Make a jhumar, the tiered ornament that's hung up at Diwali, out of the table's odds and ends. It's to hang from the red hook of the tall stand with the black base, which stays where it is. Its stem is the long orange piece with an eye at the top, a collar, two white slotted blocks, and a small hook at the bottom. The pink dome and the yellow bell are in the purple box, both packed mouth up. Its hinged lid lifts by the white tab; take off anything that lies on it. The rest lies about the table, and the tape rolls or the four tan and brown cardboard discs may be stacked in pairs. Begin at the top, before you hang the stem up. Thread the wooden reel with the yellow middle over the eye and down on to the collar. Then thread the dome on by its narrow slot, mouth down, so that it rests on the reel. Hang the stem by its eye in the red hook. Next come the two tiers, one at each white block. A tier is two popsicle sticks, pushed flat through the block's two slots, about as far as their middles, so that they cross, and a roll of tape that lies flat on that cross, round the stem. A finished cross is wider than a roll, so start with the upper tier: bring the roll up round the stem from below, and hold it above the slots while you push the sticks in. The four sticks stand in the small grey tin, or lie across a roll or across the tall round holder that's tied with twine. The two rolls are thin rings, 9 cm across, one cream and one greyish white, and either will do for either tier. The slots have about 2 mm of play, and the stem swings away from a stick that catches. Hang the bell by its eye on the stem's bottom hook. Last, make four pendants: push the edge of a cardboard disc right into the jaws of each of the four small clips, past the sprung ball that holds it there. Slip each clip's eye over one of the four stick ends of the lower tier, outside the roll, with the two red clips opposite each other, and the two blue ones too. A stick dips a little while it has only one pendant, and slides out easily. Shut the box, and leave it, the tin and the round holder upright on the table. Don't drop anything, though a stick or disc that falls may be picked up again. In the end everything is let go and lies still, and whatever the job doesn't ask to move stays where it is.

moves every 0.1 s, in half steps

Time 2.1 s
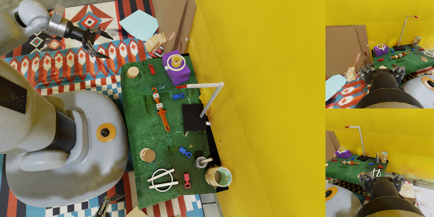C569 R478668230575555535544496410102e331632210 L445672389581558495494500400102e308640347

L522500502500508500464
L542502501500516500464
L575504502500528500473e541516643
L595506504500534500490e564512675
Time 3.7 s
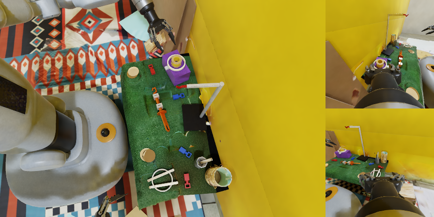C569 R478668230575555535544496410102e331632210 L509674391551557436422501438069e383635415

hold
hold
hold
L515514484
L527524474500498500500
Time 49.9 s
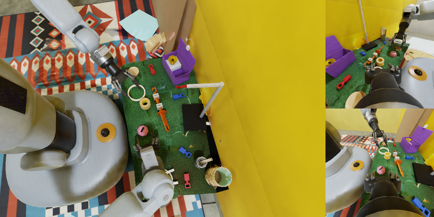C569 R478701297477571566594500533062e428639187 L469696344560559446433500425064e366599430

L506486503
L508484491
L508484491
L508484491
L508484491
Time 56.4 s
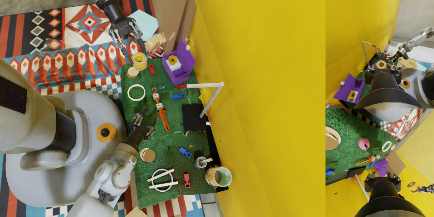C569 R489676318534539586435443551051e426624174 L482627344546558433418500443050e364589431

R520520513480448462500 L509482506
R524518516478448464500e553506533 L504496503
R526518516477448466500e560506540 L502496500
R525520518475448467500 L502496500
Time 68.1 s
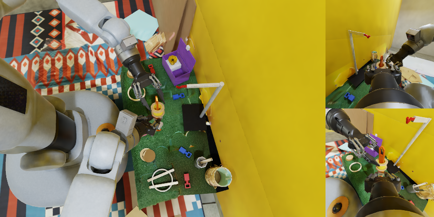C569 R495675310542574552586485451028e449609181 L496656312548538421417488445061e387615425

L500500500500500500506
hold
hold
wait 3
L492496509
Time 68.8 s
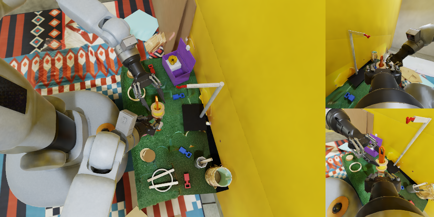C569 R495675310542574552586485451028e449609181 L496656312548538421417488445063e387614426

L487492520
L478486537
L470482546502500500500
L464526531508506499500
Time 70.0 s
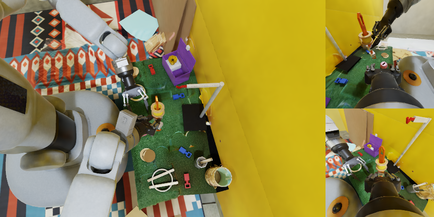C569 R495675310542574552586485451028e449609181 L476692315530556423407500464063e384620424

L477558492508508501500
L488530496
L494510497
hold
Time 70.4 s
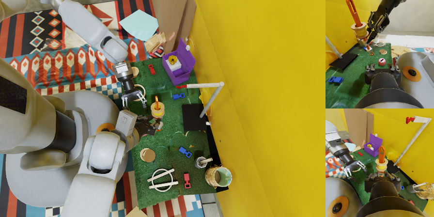C569 R495675310542574552586485451028e449609181 L474698314528558423406501467063e385622422

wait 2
L503516482
L505528468
L501526468
L502524478
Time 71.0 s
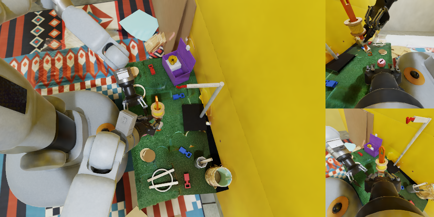C569 R495675310542574552586485451028e449609181 L475702309528558423406501467063e388626420

L505522483
L503518482
L502516486
L502512490
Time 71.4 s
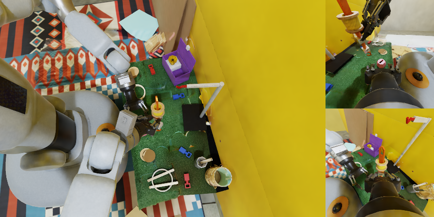C569 R495675310542574552586485451028e449609181 L476705306527558423406501467063e389629418

L501510492
L503508492
L504508490
L504510490
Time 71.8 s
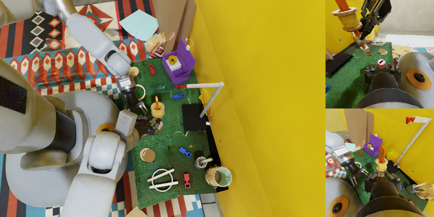C569 R495675310542574552586485451028e449609181 L476706304527558423406501467063e391630417

L501508492
L500506498
hold
hold
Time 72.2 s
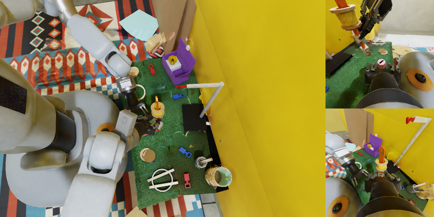C569 R495675310542574552586485451028e449609181 L477707303528558423406501467063e391631416

hold
hold
L500500500500500500492
L500500500500500500492
L500500500500500500484
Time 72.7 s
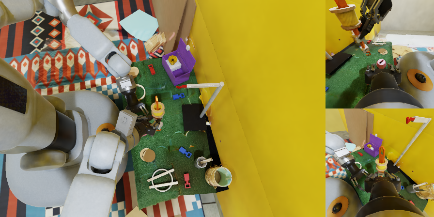C569 R495675310542574552586485451028e449609181 L476707303528558423406501467057e391631416

L500500500500500500484
L500500500500500500484
L500500500500500500487
L500500500500500500489
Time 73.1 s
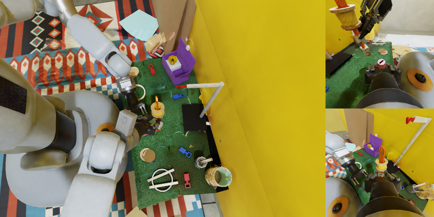C569 R495675310542574552586485451028e449609181 L476707303528558423406501467048e391631416

L500500500500500500492
L500500500500500500492
hold
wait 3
L500486500
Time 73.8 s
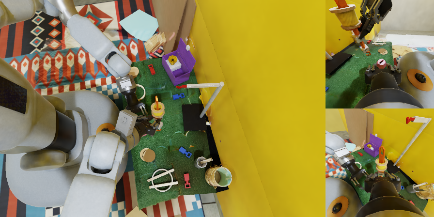C569 R495675310542574552586485451028e449609181 L476707303527558423406501467048e391630417

L500472500
L501446506498498500490
L506426513496496497490
L512412537493488495490
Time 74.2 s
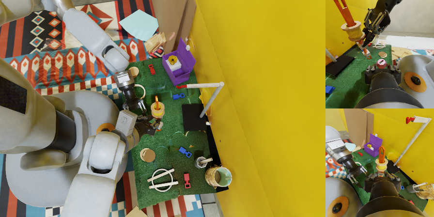C569 R495675310542574552586485451028e449609181 L476697306530557423407500464048e388626420

L515406557491480494490
L513408569488478496490e430450533
L511406567487478496490e431450527
L516404563487474496490
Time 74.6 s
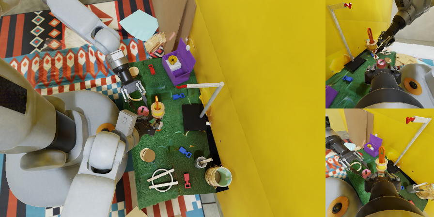C569 R495675310542574552586485451028e449609181 L480678319544549425414498449048e375615426

L519400556488472496490
L519394544486472498490
L520390536486472500490
L525390522488472502490
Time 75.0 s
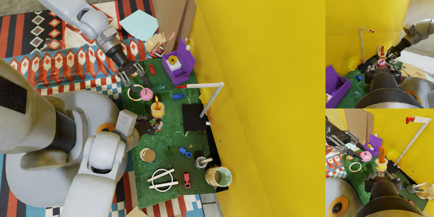C569 R495675310542574552586485451028e449609181 L485658329560542432428491431048e367604429

L527388511489472502490
L531388483491474505490e505512497
L535394463493476507490e532554489
L531418436493482507490
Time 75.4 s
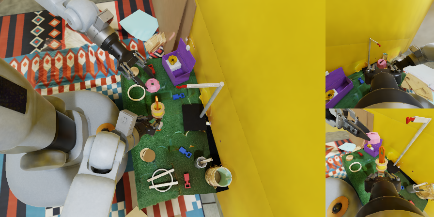C569 R495675310542574552586485451028e449609181 L492639327570544443445482418048e370607429

L528446428495486505490
L515480448496494501490
L502506474
L499514496e505488505
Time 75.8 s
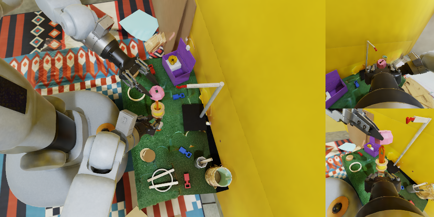C569 R495675310542574552586485451028e449609181 L494636318572543446449479416048e379618425

L498506498e505484507
hold
hold
hold
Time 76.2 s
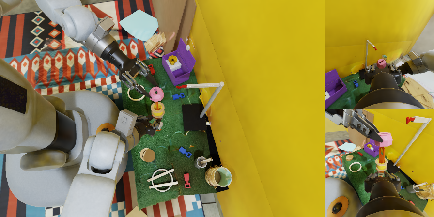C569 R495675310542574552586485451028e449609181 L494637318572544445449479417048e380617425

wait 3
L500508500502502502490
L500518500503502505490
L500518500503502505490
L501514496e509486506
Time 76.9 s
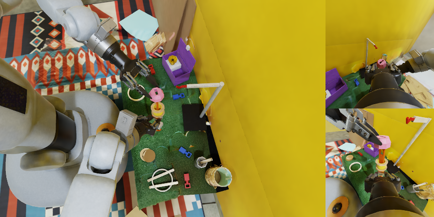C569 R495675310542574552586485451028e449609181 L494639318570546445449480417048e380616426

L501512496e507482507
L500514498
L500514498
L501514496
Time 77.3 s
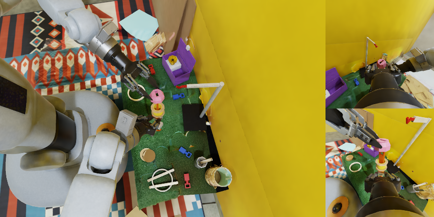C569 R495675310542574552586485451028e449609181 L494642318570546446448480417048e381614426

L499510496
L499504496e506490503
Le505488505
hold
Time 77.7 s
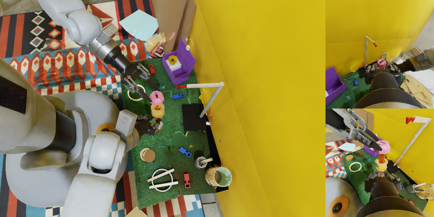C569 R495675310542574552586485451028e449609181 L494643317570546445448480417048e382614426

hold
L502506500
L502510500
L500512498
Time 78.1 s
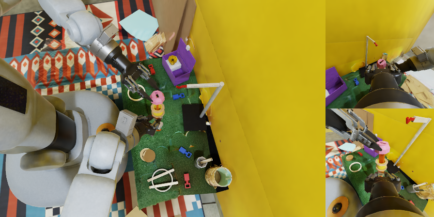C569 R495675310542574552586485451028e449609181 L495644318570546446449480417048e382614426

L499514494
L499510494
L499510496e506490503
L497514493e506490503
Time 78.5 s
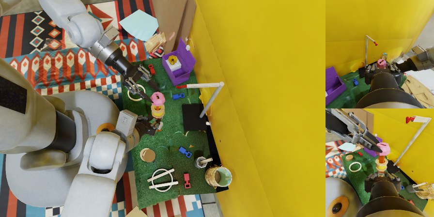C569 R495675309542574552586485451028e449609181 L495645317571545445448480417048e382614426

L497516495
L496512497
R500496502 L496510499
R500496502 L496510499
R500496502 L496510499
R500496502 L496510499
R500496502 L496510499
R500496502 L496510499
R499498504 L496510499
R499498504 L496510499
R500498502 L496510499
R502498502 L496508499
L496508499
L496510499
L497494504
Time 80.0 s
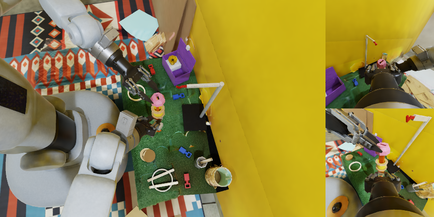C569 R495676309542574552586485451028e449609181 L495645316570545445448480417048e383613427

L499480506
L499482504
R501504496 L502488502
R499508494 L500494500
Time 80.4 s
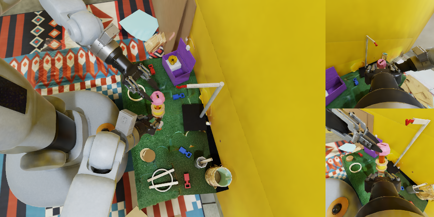C569 R495675310542574553586485452028e449609181 L495644317570547445448479417048e383612427

R499508494 L500494500
R499508494 L500494500
R499506496 L500494500
R499506496 L500494500
R499504496 L502496500
R498504498 L502496500
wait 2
L500504498
L500508498
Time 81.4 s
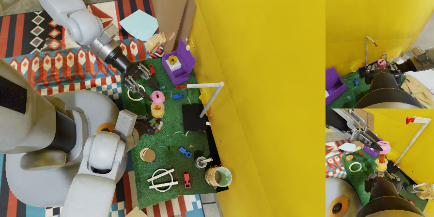C569 R495675310542574552586485452028e449609181 L495643317570546446448480417048e383612427

L500512498
L499516496
L499516494
L499516494
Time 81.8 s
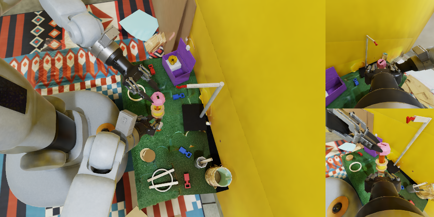C569 R495675309542574552586485451028e449609181 L495645317570546446448480417048e383613427

L499512496
L496510497e502492502
R502496502 L496508497e502492502
R502496502 L496510499
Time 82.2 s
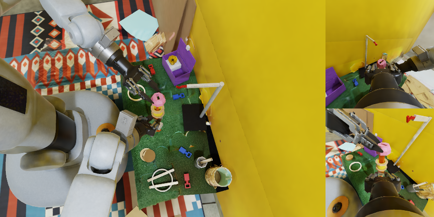C569 R495676309542574552586485451028e449609181 L495645316570545445448480417048e384612427

R502496502 L496510499
L496510499
R502496502 L496508499
R502496502 L496508499
R502496502 L496506499
R502496502 L498506500
R502496502 L498506500
L498506500
L498506500
L498506500
L498506500
L498506500
L493494503
L489480506
L491482505
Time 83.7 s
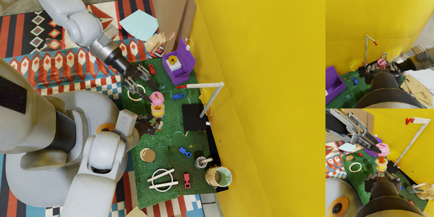C569 R495674310543573553586485451028e449609181 L494645317569547445449479417047e383611427

R499506496 L498488500
R495514491 L500490498
R495514493 L500490498
R497512493 L502488498
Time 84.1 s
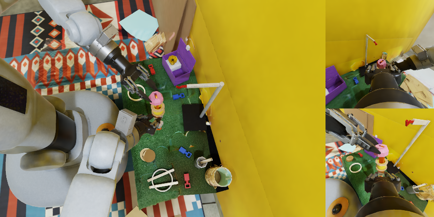C569 R495674310542573553586485452028e449609181 L494644317569547446449479417047e383611427

R499508496 L502490498
R499504496 L502492498
L502494500
L502494500
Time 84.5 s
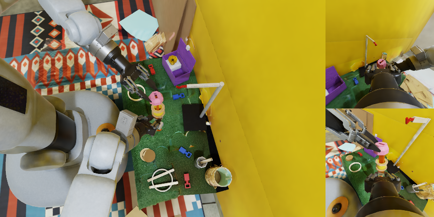C569 R495675310542574552586485451028e449609181 L494644317570547445448479417047e383611427

hold
hold
hold
L502504498
L502510498500500502490
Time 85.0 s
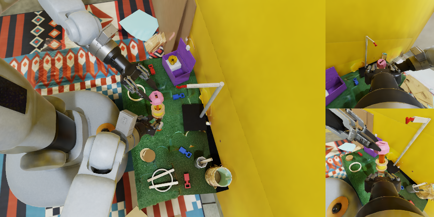C569 R495675309542574552586485451028e449609181 L494643317570546445448480417047e383611427

L501514496
L501516496
L499514496
L499514496
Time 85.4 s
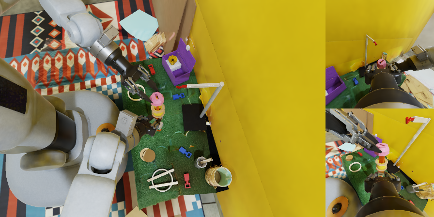C569 R495675309542574552586485451028e449609181 L494645317570546445448480417047e383611427

L499516496
L499514496
R499498504 L498512500
R501498504 L500508500
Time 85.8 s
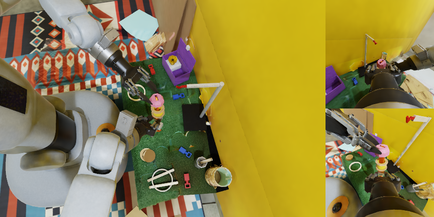C569 R495675309542574552586485451028e449609181 L494646316569546445448479417047e383612427

L500506500
L500506500
L500506500
hold
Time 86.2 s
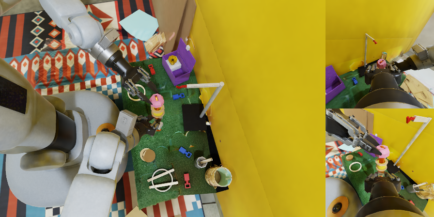C569 R495675310542574552586485451028e449609181 L494647316569547445448479417047e383612427

hold
hold
L498512498
L499522494
L499524494
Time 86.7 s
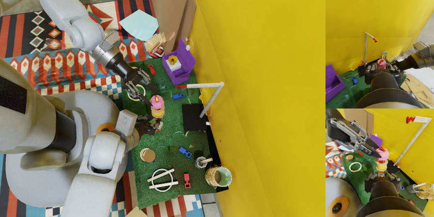C569 R495675310542574552586485452028e449609181 L494649315569547445448479417047e384613426

L499514496
L499510496
L501512496
L499512496
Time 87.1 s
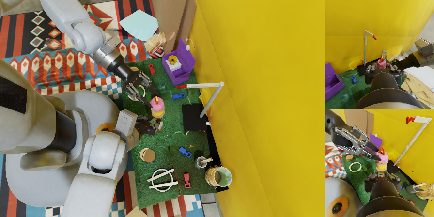C569 R495675310542574552586485452028e449609181 L494652315569547445448479417047e384615426

L499512496
L499512496
L498514498
L500508498
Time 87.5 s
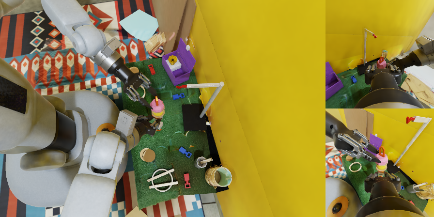C569 R495675310542574552586485452028e449609181 L494654314569547445448479417047e384615426

hold
hold
hold
hold
L500500500498500500540
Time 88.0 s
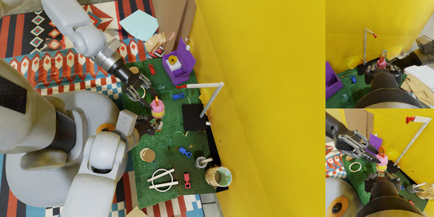C569 R495675310542574552586485451028e449609181 L494654314569547445448479417051e384616425

L500500500498500500540
L498500500500500500540
L498498500500500500529
L500498500500500500517
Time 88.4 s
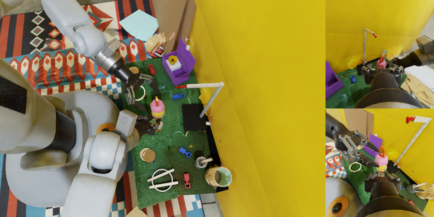C569 R495675310542574552586485451028e449609181 L494655314569546445449479417095e384616425

L500500500500500500509
hold
hold
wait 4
L491494507
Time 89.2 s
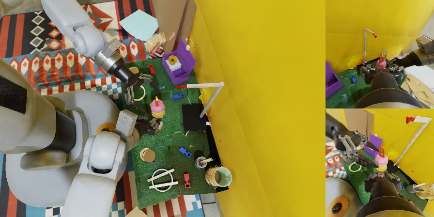C569 R495675310542574552586485451028e449609181 L494655314569547445449479417099e383615426

L481488515
L467480525
Re516464501 L458476534
R505482507508506499490e520460501 L452512545503492494500
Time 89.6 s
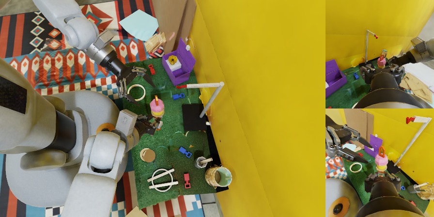C569 R495674310543573553586486450028e450606181 L488651321571546446449480416100e375607429

R516464511512510498490 L449548550506486491500
R520440528522516500490 L440582545505486495500
R526420539530524501490 L443588547505486495500
R530424539528520501490 L445594548505484497500
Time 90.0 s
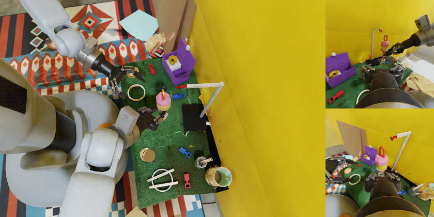C569 R501662316550564558578495438028e452605182 L478664331580541456457487410100e365601430

R533440534524514500490e518492513 L447596552505482495500
R534470518514510500490e516484511 L447594552505484495500
R530494505 L447598552507484497500
R514504500 L449594552507484495500e478536488
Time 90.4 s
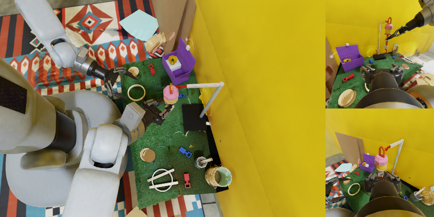C569 R507656319554559560574500433028e454604184 L469681342587537468468494406100e362603429

R502502500 L447594550505484493500e474544484
R496502501 L450594557505482493500
R496504501 L450594555505482493500
R496504501e510478502 L457578541505486495500
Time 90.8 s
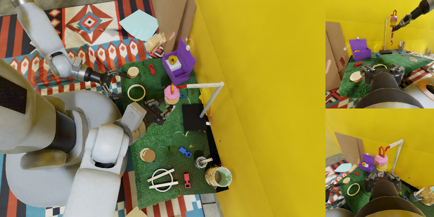C569 R507656319554559560574500433028e454604184 L460697352593531480479499402100e358612426

R496504501e512476502 L466562531504490499500
L483530515
L493512505
hold
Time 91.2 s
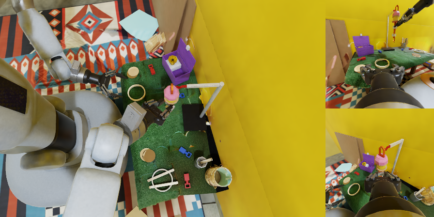C569 R507656319554559560574500433028e455602184 L457703355594531484483501402100e357615424

hold
hold
hold
hold
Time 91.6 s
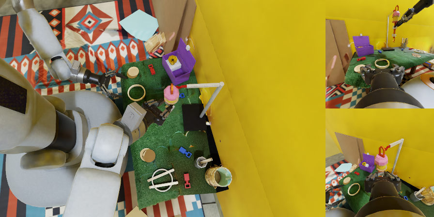C569 R507656319554559560574501433028e455601184 L457703355594531484483501402100e357616424

hold
R508496501498498502490
R516492503
R526490500
R524496500
